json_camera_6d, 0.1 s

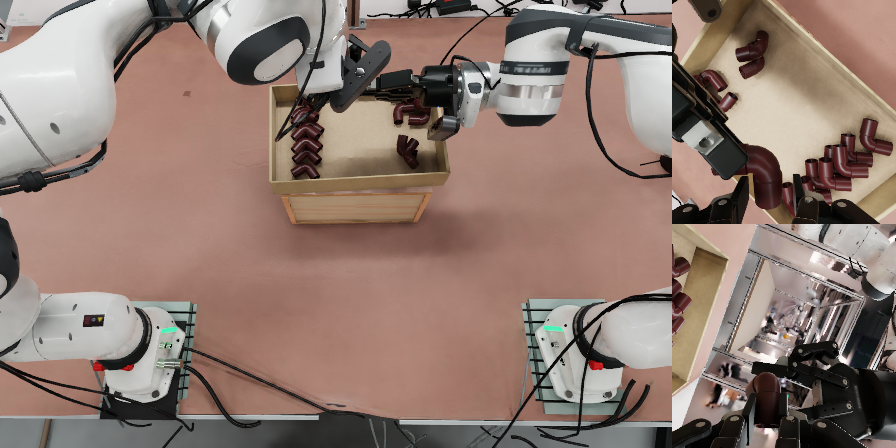R 47 -255 754, -100 2 1, -1 6 -100, 22. L 5 -254 767, 17 12 98, -67 74 2, 40. Camera 1047, -2 -32 -95
{"right": {"position": [0.047, -0.255, 0.754], "rotation": [0.016, 0.998, 0.055, -0.011, 0.056, -0.998], "gripper": 0.022}, "left": {"position": [0.005, -0.254, 0.767], "rotation": [0.725, 0.657, -0.206, -0.667, 0.744, 0.023], "gripper": 0.040}}

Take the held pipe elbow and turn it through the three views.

{"right": {"position": [0.047, -0.255, 0.754], "rotation": [0.016, 0.998, 0.055, -0.011, 0.056, -0.998], "gripper": 0.000}, "left": {"position": [0.001, -0.258, 0.740], "rotation": [0.723, 0.658, -0.209, -0.668, 0.743, 0.027], "gripper": 0.040}}
